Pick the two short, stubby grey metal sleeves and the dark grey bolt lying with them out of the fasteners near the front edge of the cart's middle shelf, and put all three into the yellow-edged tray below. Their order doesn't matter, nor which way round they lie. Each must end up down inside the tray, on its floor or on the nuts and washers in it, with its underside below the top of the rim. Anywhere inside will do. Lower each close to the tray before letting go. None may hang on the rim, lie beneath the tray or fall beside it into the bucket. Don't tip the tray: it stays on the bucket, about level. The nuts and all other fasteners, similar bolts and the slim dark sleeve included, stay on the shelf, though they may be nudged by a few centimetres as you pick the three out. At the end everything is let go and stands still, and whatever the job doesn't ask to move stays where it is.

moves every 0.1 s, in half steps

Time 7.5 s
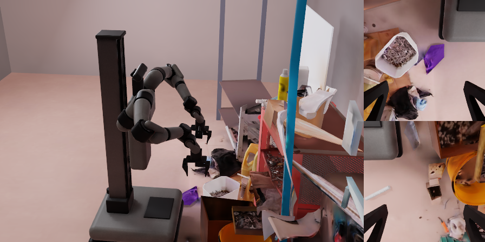C526 R520814732503600498599497488090e459727686 L526816824496600500401496510089e482728885

L511500493498492496500
L519500488493484495500
L535500474489476491494
L537504468487472491494e527532489
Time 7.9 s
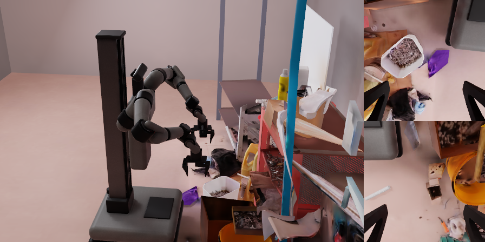C526 R520814732503600498599497488090e459727686 L532814821503600494400503498085e484732884

L542506463485468490493e531538487
L547504467487466489500
L551502466487466487494
L538510464485468492500
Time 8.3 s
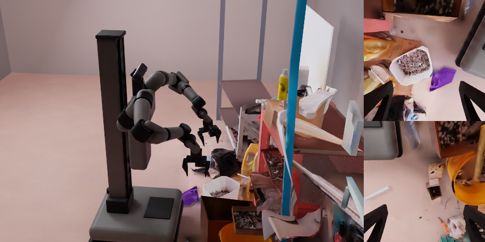C526 R520814732503600498599497488090e459727686 L542813815515598487403512477078e489740882

L537514466485468492494e520566482
L538512466485468492500e518564478
L542506465485468490494
L546504465485468488500
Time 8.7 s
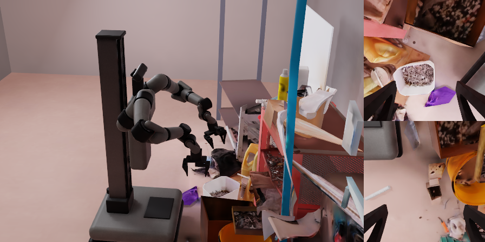C526 R520814732503600498599497488090e459727686 L554812808530593481414518452069e493756877

L536514462485468494494e508592459
L536514462483468494500e505590449
L542506463485468490494
L544506463485468490500
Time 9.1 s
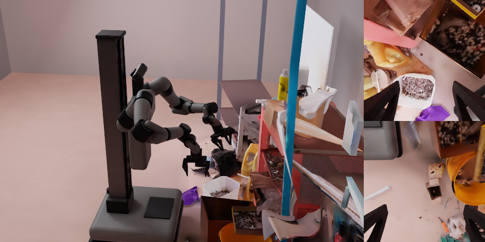C526 R520814732503600498599497488090e459727686 L564811803542589480428520434062e494773868

L533516454481468492495
L535508452481470492500
L546504465485466490494
L544504463485466492500
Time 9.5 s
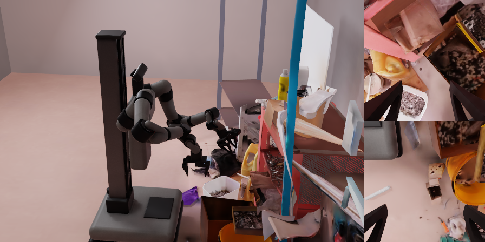C526 R520814732503600498599497488090e459727686 L573812795554582481446517418055e490792848

L542504461483466492494
L544504463483466490500
L547504467483466488494
L547502467483468488500
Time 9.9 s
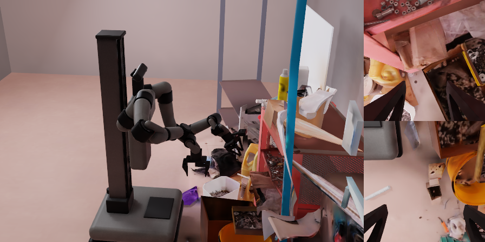C526 R520814732503600498599497488090e459727686 L584812788566574487470510405046e488798825

L549502472483468490494
L550504474483466490500
L558504476487472491500
L559506473489480495500
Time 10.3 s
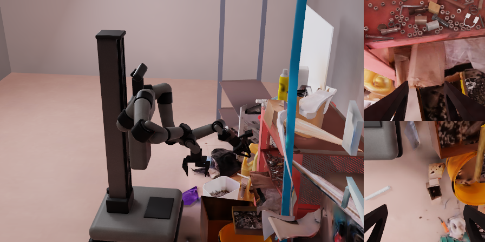C526 R520814732503600498599497488090e459727686 L595813783573568495490502400041e487796808

L545506485494488499500
L543494489498496496500
L541496491e520468466
L540502498e520468462
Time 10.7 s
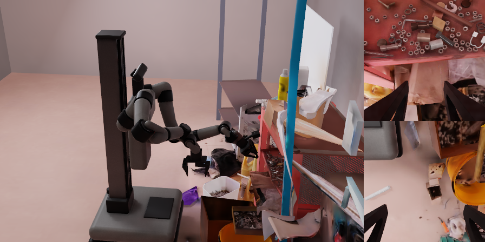C526 R520814732503600498599497488090e459727686 L605812782575566498495503400041e492791802

L531498485
L523504487
L520500496
L515500494
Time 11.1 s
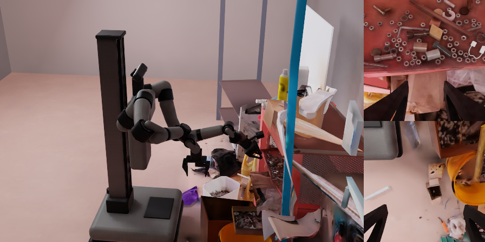C526 R520814732503600498599497488090e459727686 L609812781575566497495502400041e495786799

L511502495e506484483
L512502497e504486483
L510504495
L507508493
